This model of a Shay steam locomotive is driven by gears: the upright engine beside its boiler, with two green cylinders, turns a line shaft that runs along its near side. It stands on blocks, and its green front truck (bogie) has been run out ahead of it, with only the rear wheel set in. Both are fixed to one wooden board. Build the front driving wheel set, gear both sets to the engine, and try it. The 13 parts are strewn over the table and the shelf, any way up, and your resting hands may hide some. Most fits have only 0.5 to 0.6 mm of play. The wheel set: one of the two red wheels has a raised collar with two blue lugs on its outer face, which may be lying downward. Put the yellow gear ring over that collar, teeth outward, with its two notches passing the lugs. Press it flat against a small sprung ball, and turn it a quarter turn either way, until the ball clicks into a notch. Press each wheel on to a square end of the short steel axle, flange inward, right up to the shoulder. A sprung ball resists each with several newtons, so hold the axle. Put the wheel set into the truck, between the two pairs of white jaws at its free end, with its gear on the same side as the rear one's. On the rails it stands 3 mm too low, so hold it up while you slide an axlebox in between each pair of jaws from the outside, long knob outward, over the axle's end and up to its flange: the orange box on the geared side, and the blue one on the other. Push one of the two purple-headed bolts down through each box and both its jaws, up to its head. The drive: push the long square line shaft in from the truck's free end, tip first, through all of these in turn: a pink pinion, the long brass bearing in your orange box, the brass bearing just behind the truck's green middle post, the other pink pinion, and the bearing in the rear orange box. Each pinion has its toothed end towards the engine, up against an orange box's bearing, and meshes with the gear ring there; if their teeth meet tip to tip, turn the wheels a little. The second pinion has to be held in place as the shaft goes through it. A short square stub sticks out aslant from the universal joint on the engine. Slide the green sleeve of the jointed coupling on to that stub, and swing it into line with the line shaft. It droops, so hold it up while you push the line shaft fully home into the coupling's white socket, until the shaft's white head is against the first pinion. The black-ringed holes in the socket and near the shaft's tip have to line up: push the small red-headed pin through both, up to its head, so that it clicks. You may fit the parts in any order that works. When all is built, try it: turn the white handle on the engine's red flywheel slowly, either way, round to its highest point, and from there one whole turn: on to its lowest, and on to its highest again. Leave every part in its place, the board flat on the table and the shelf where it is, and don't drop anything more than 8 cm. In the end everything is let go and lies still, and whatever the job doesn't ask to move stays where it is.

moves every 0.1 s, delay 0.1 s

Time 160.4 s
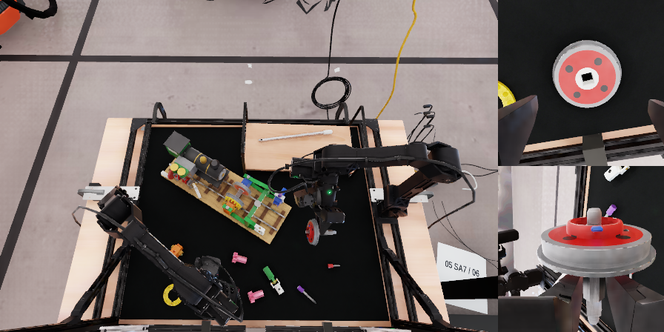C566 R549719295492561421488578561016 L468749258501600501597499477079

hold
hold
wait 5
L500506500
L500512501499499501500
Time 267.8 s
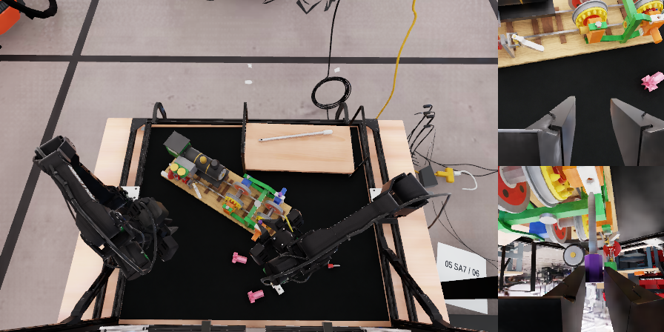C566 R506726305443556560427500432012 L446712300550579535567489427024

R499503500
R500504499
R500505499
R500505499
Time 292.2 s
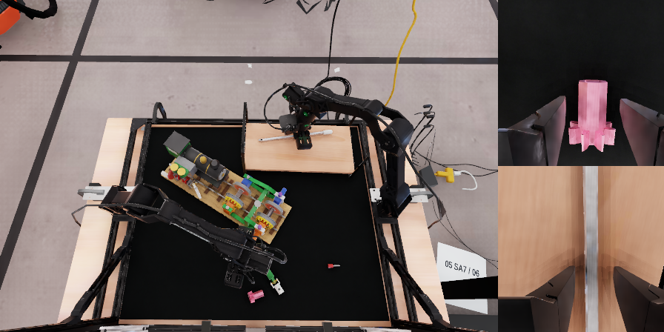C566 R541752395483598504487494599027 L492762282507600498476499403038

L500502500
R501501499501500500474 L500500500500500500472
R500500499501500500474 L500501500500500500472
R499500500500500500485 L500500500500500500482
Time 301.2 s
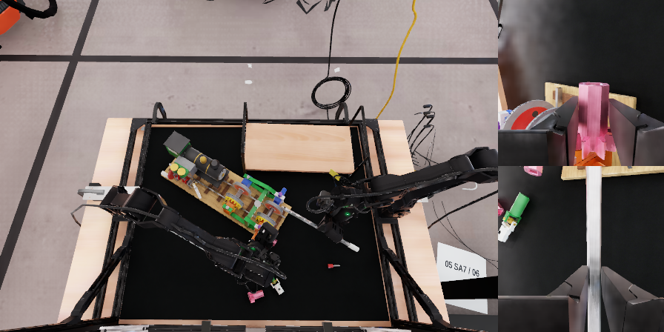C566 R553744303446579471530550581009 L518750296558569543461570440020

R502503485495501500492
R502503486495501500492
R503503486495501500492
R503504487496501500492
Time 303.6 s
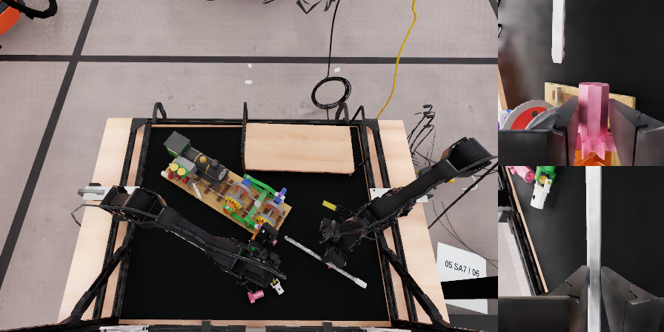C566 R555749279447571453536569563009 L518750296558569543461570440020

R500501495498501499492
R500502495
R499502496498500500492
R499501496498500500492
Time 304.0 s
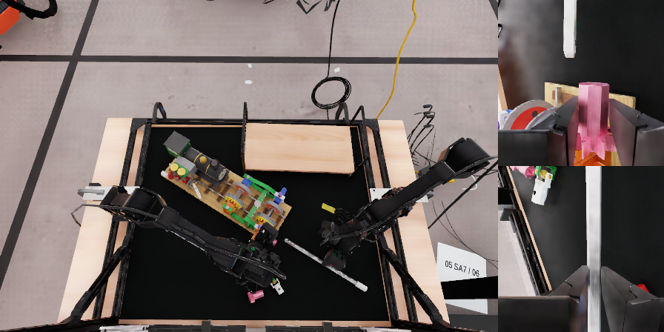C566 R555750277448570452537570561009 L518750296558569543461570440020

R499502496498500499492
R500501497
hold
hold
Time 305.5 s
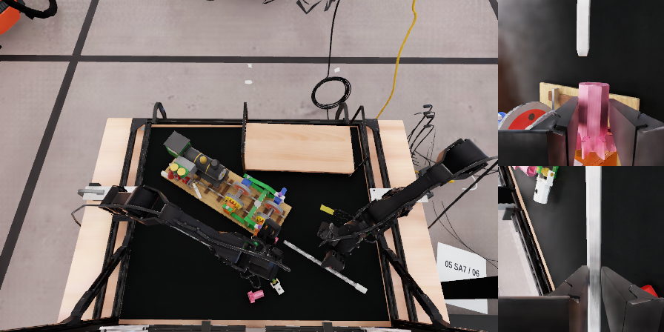C566 R555750276448570450538571560009 L519750298555574539459565436020

L502502504
L502501504501500500490
L503500505
L502500504
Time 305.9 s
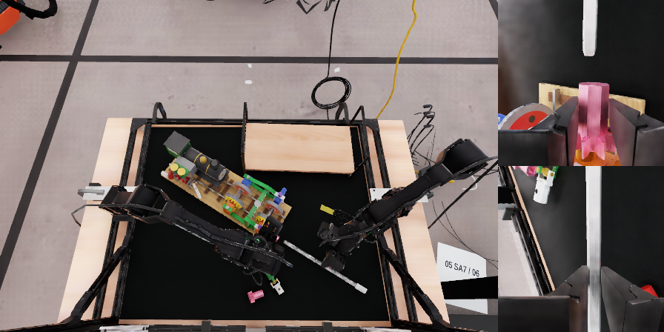C566 R555750276448570450538571560009 L520751299554575538458563435020

L501501503503500499490
L501501503505500497490
L500501503506499497490
L500501502505499497490
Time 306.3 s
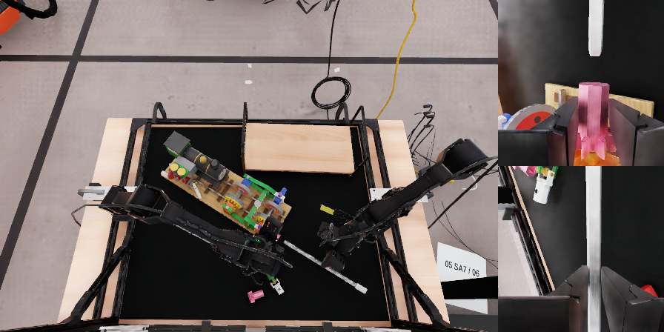C566 R555750276448570450538571560009 L521750301556571542460568438020

L500500500503500498490
L500501500
hold
hold
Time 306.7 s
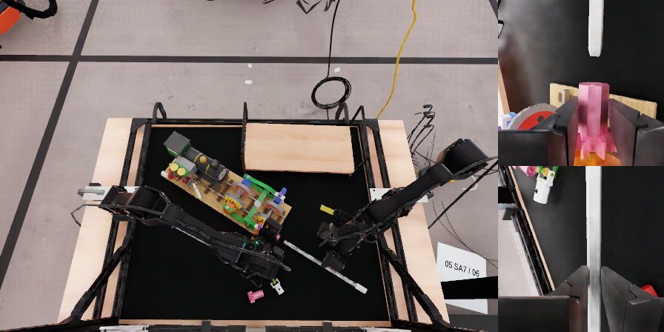C566 R555750276448570450538571560009 L520751300558569544462570440020

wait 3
R498500501
R497500502
R496500503
R496500502501500500492
R495500502
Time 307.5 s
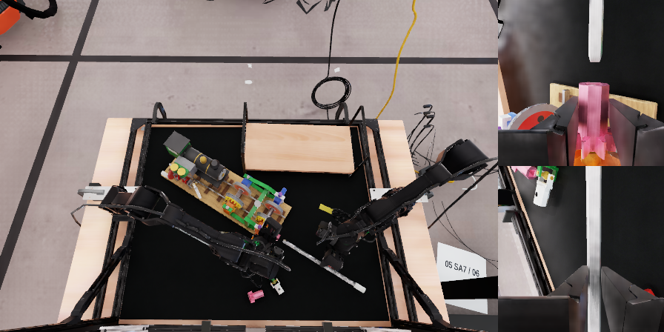C566 R554750277448570450538571560009 L521751301558569544462570440020

R497500502
R497500502
R497499501
R496499502
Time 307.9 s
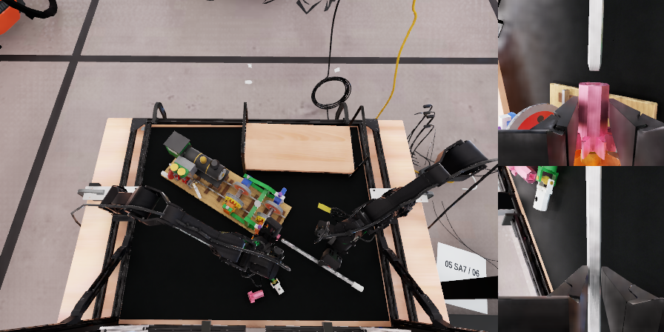C566 R552750278448570451538570560009 L521751301558569544462570440020

R497499502
R499501501
hold
hold
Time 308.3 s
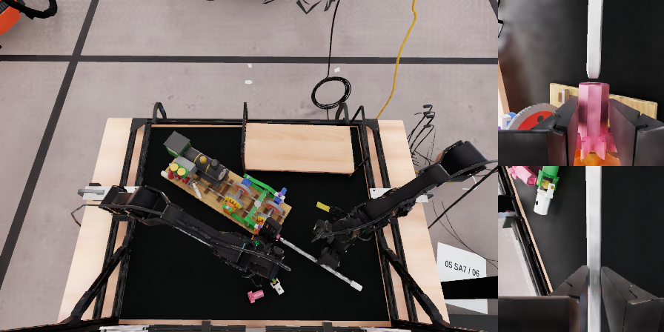C566 R551750278448570451538570560009 L521751301558569544462570440020

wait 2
R499500501
R497500502
R496501502
R496501502
R496500502501500500492
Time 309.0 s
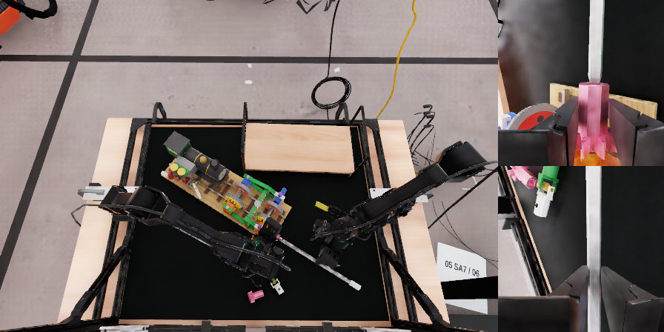C566 R550750279448570451538570560009 L521751301558569544462570440020

R496500502
R497500502
hold
hold
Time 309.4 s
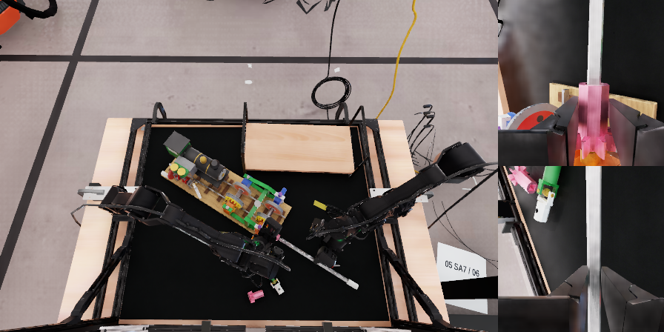C566 R549750280448571452538570561009 L520751301558569544462570440020

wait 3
R495500503
R491500506 L500500500
R489500507
R491500507
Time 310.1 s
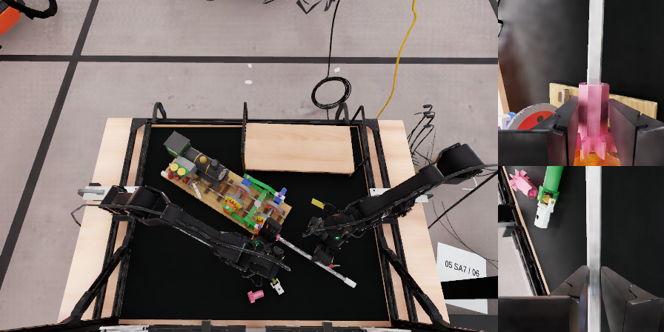C566 R546750281448571452538570561009 L520751301557569544462570440020

R492500506
R493500505
R493500504
R495500503
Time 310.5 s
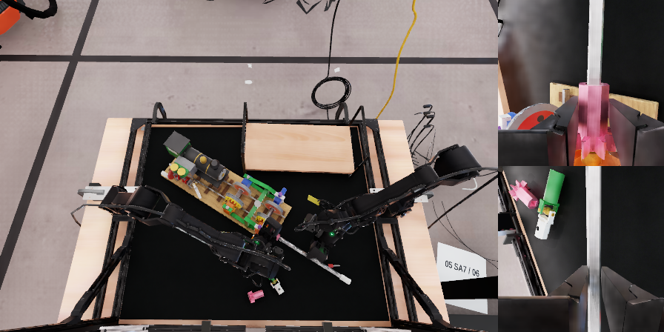C566 R544750283449571451538570561009 L520751301557569544461570440020

R495500503
R495500503
R495499503
R495499503
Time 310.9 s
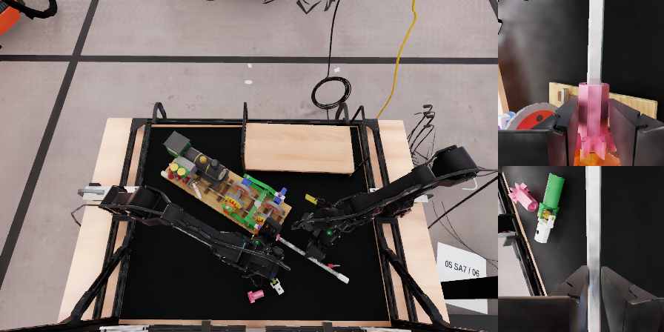C566 R542751284449571451538570561009 L520751301557569544461570440020

R494499504
R494499504
R495499503
R497500502
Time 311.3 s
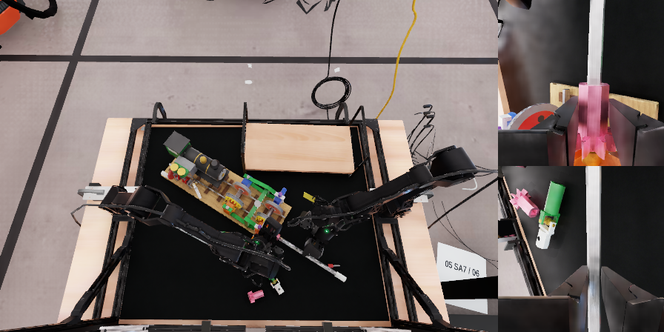C566 R540750285449571451538570561009 L521751301557569544462570440020

R497500502
R496500503
R495500503
R496500503
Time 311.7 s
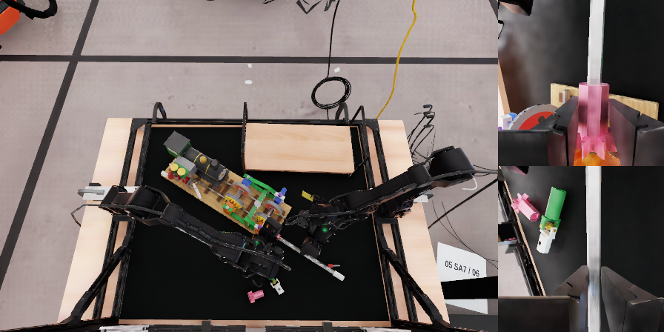C566 R539750286449571451538570561009 L521751301558569544461570440020

R496500503
R497500502
R498500501
R499500501
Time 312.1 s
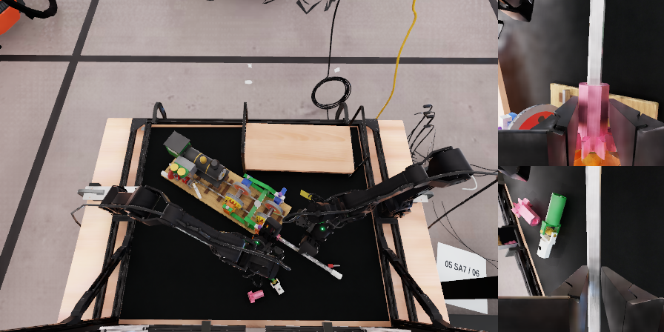C566 R538750287449571451538570561009 L521751301558569544461570440020

hold
hold
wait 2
L501500500500500500514
L501501500500500500509
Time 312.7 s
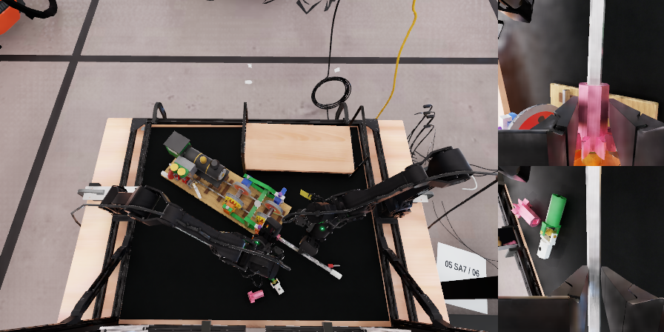C566 R538750287449571451538570561009 L521751301558569544461570440020

L500500500500500500506
hold
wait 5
L496497497
L493492495
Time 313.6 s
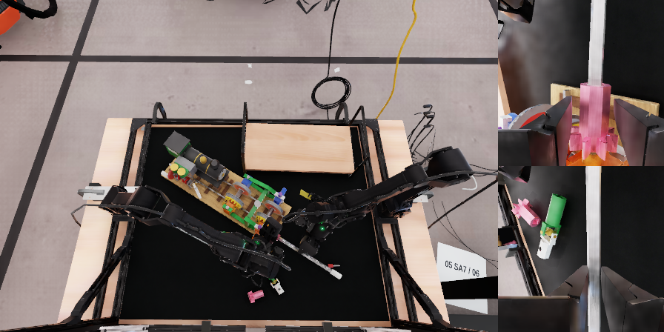C566 R538750287449571451538570560009 L520750301557569544461570440029

L491489494
L492492495
L492492496
L491491497
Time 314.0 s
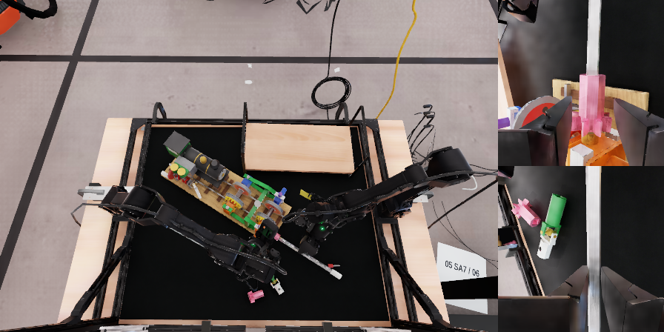C566 R538750287449571451538570560009 L517747298558569544461570441029

L489490496
L489491496
L490490496
L490489497
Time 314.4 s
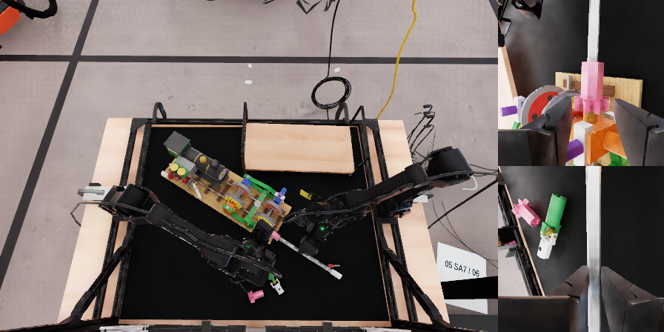C566 R538750287449571451538570560009 L513743297558569544461571441029

L493493498
L493494499
L490493500
L488491500499500500500
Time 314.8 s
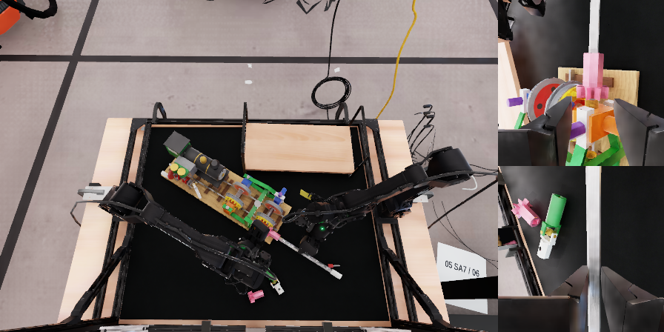C566 R538750287449571451538570560009 L510739296558569544461571441029

L488491499
L488491499
L488491499
L488491499
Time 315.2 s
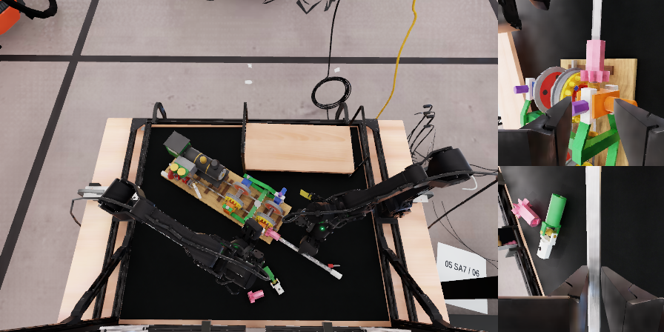C566 R538750287449571451538570561009 L506736296558569544461570440029

L491492499
L490493500
L488492500
L487492501
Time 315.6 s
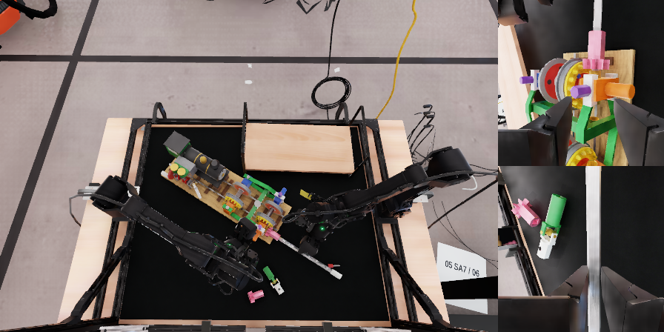C566 R538750287449571451538570561009 L501732296558569544461570440028

L488492501499500501500
L488492501
L487492501
L487492500
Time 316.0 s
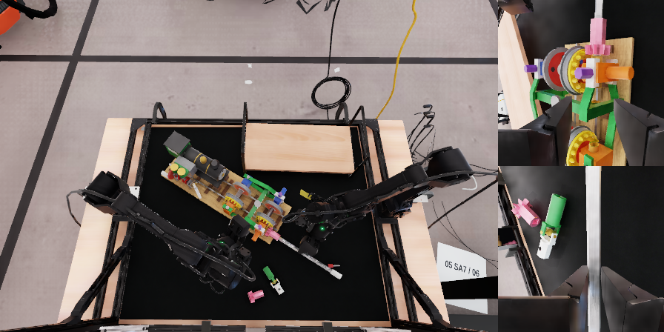C566 R538750287449571451538570561009 L496729296557570543461569440028

L489494500
L489494502
L488493503
L487493502
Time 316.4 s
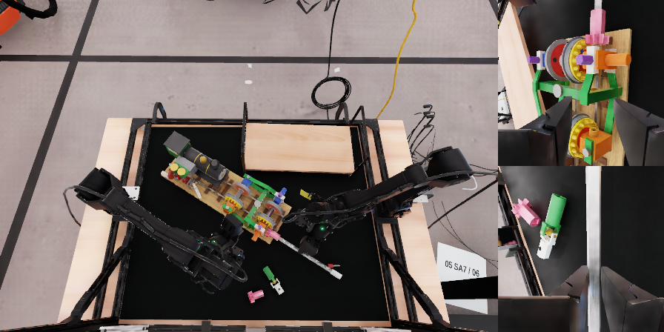C566 R538750287449571451538570561009 L492727297557570543461569440028

L487493502
L486494502
L486493502
L487493503
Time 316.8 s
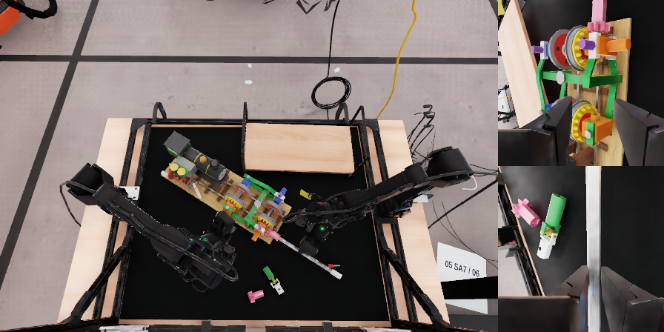C566 R538750287449571451538570561009 L486723298557570543461569440028

L489494502
L489494503
L488495504
L487495504
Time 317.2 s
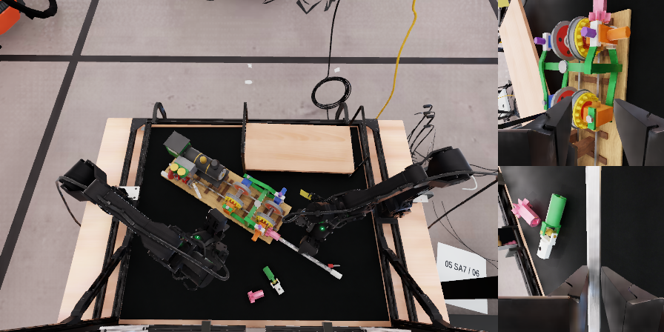C566 R538750287449571451538570561009 L482721299557570543461569440028

L487495504
L486494503
L486494504
L487494505
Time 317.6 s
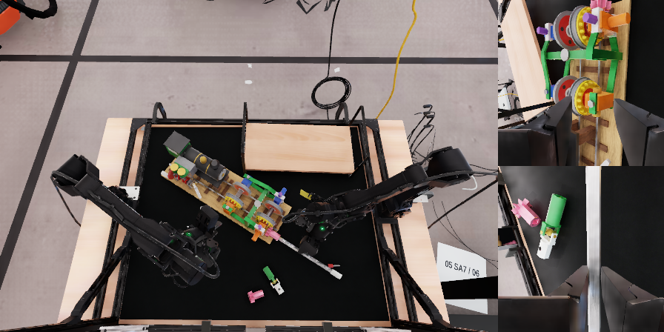C566 R538750287449571451538570561009 L476719300557570543461569440028

L489496504
L489496504
L487496504
L486496505
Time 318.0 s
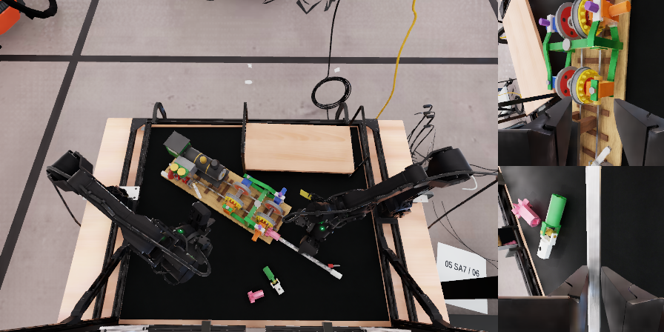C566 R538750287449570451538570560009 L471717302557570543461570440028

L487496506
L487496506
L486496505
L486496505
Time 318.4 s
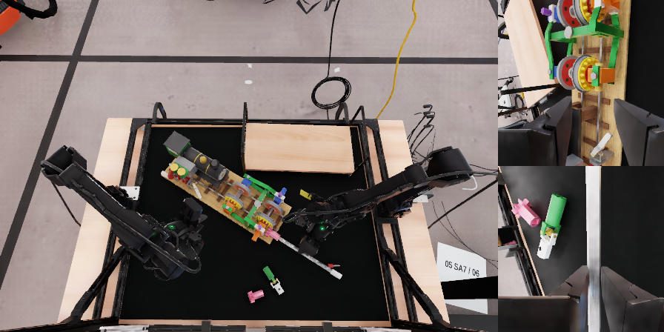C566 R538750287449570451538570560009 L466715304557570543461570440028

L489497505
L489497505
L488498506
L487498507
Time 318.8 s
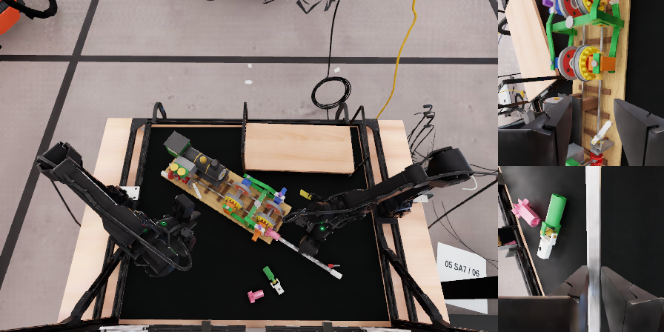C566 R538750287449570451538570560009 L462714306557570543461570440028

L487498507
L488498506
L489498506
L490498505
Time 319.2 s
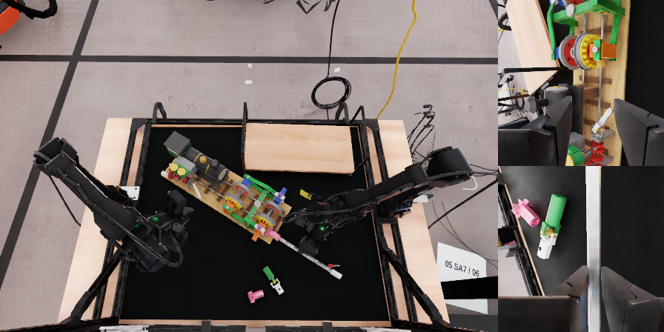C566 R538750287449570451538570560009 L457713309557569543461570440028

L491499505
L492498504
L495499503
L496499503501500500500
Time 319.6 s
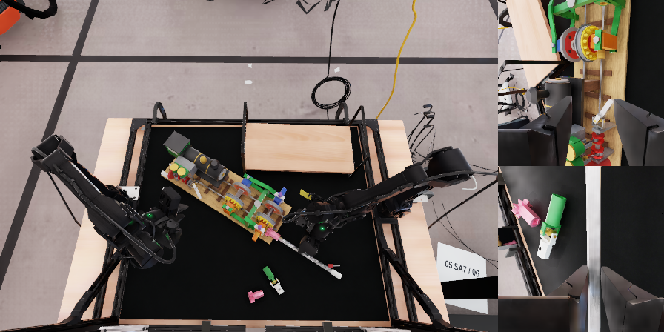C566 R538750287449571451538570560009 L453712310557569543461570440028

L495500503
L495499503
L495499503
L495500503
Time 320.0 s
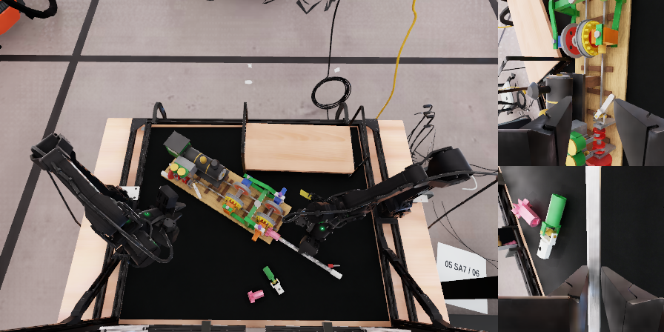C566 R538750287449571451538570561009 L451712312557569544461570440028

L495500502
L496500502
L496499503
L496500503
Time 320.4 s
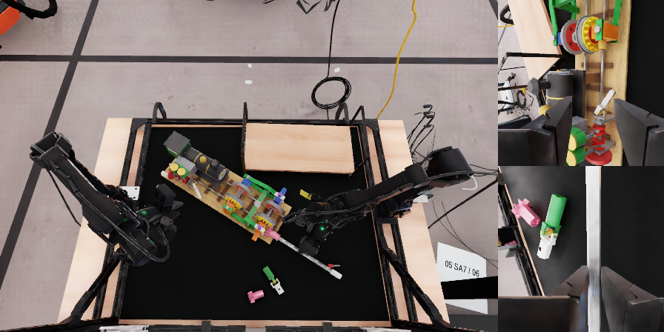C566 R538750287449571451538570561009 L450712313558569544461570440028

L496499503
L495500502
L495500503
L496499503
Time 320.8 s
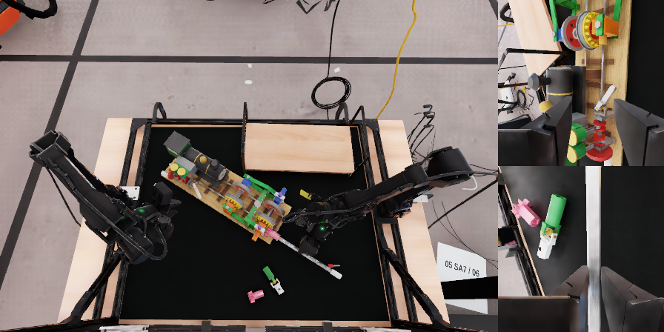C566 R538750287449571451538570561009 L448712314558569544461570440028

L497499503
L498500501
hold
hold
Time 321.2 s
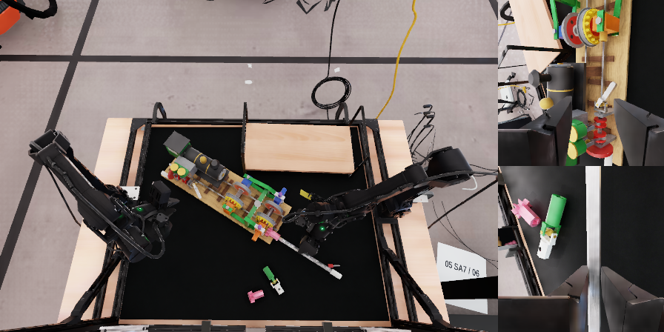C566 R538750287449571451538570561009 L447712314558569544461570440028

hold
hold
R496500503
R492500506
R489500508
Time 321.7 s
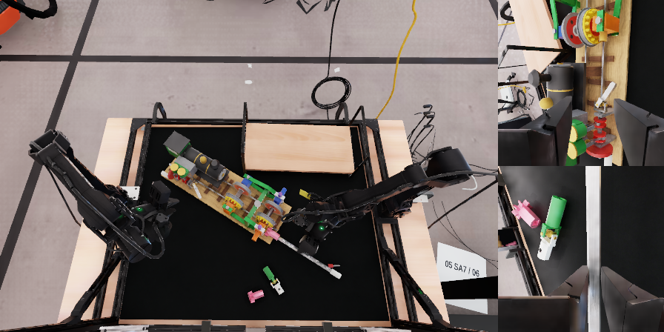C566 R536750288449570451538570560009 L447712314558569544461570440028

R490500507
R491500505
R493500504
R493500504
